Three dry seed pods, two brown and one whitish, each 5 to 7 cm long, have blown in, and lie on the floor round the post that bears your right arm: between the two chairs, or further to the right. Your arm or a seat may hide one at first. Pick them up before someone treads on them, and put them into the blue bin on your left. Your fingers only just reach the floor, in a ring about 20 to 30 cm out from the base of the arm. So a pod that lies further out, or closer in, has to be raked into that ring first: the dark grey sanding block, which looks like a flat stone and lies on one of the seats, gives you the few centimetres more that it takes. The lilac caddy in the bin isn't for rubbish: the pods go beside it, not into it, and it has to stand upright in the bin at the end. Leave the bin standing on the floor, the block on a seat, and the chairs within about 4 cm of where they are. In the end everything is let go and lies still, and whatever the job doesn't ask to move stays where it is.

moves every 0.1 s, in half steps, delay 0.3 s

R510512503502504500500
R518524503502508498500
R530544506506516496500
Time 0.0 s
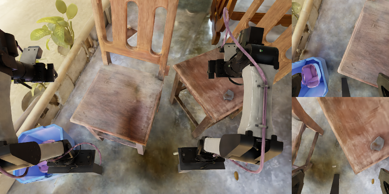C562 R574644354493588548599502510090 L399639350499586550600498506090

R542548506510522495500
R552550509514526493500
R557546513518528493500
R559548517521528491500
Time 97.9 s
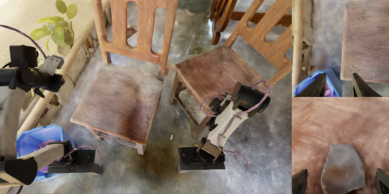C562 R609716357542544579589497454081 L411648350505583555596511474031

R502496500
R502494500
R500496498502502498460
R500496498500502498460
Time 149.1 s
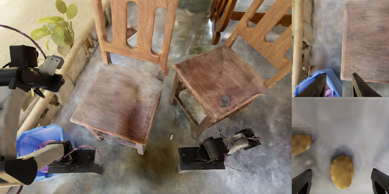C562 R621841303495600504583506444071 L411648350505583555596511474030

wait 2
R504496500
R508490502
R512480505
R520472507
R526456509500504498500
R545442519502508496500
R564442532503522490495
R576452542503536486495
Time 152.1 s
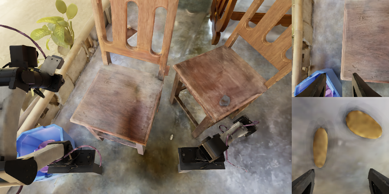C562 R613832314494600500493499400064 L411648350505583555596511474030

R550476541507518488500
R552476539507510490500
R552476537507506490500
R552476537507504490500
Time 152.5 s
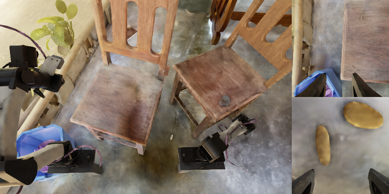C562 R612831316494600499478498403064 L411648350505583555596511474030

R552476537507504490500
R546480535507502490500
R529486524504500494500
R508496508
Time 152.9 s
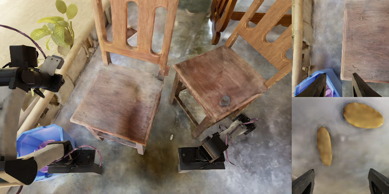C562 R614830317495600500475499403064 L411648350505583555596511474030

R494504498
R492504494
R490504493
R490504493
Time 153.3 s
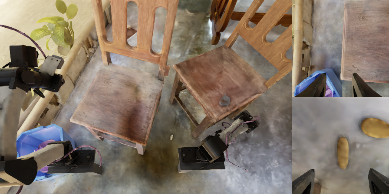C562 R619828321499600503474502403064 L411648350505583555596511474030

R492504496
R492504494
R492504494
R492504496
R492504496
R490504493
R492504494
R494502496
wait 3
R502516500502500498500
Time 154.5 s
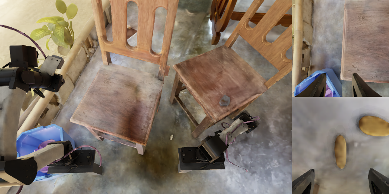C562 R618828321498600502474502403064 L411648350505583555596511474030

R500532500502498496500
R496544498
R498544500502498496500
R504530504504498496500
R510522507504498494500
R512518507504498494500
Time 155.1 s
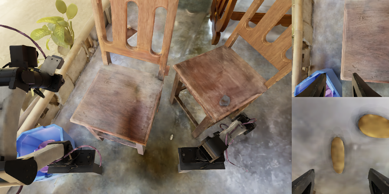C562 R617833320498600502474502403064 L411648350505583555596511474030

R512520507504498494500
R510514507502498496500
R510512507
R510512507502498496500
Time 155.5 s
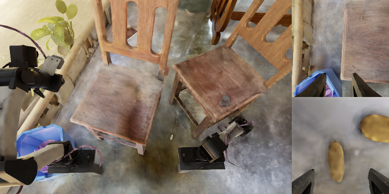C562 R616838320500600503474503403064 L411648350505583555596511474030

R508516504
R504516502
R502510500
R502504500
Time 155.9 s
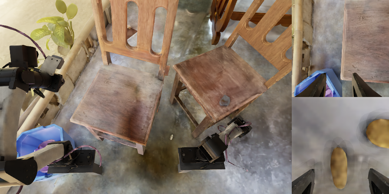C562 R617840320501600504475504403064 L411648350505583555596511474030

R504502502
R504502502
R504502502
hold
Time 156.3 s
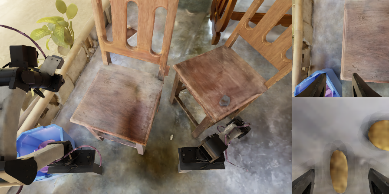C562 R617841320501600504475504403064 L411648350505583555596511474030

hold
hold
hold
hold
hold
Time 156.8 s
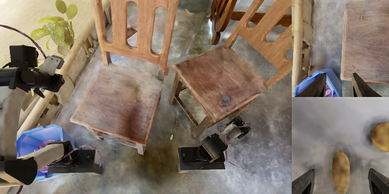C562 R618841320502600504475505403064 L411648350505583555596511474030

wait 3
R498502498
R498502498
R498502498
R498502498
hold
R498502498
R498502498
R498502498
R498502498
R498502498
R498502498
R498500498500500500495
R498500498500500500495
R498500498500500500492
R498500498500500500492
R498500498500500500492
R500500500500500500492
R502500500500500500492
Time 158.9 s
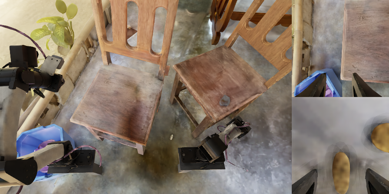C562 R618841320502600504476505403054 L411648350505583555596511474030

R502500500500500500492
R498500498500500500492
R498500500500500500492
R500500500500500500492
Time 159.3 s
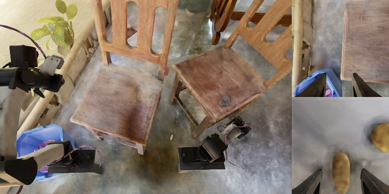C562 R618841320502600504476505403044 L411648350505583555596511474030

R502500502500500500492
R500500500500500500492
R498500500500500500492
R498500498500500500492
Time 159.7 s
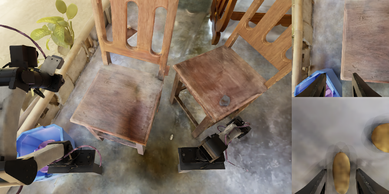C562 R618841321502600504476505403031 L411648350505583555596511474030

R502500500500500500492
R502500500500500500492
R500500500500500500492
R498500500500500500493
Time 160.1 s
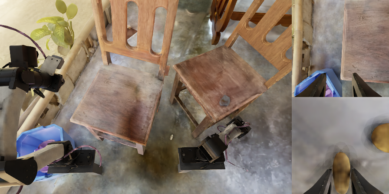C562 R618841321502600504476505403021 L411648350505583555596511474030

R500502500500500500493
R502500500500500500495
R500500500500500500495
R498500498500500500506
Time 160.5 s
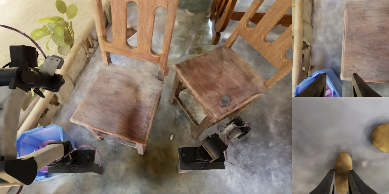C562 R618841321502600504476505403015 L411648350505583555596511474030

hold
hold
hold
R504496504
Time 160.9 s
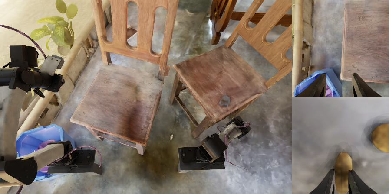C562 R618841321502600505476505403015 L411648350505583555596511474030

R508492506
R512486507
R518480509
R520468505500504500500
R524456503498506502500
R538444508500506500500
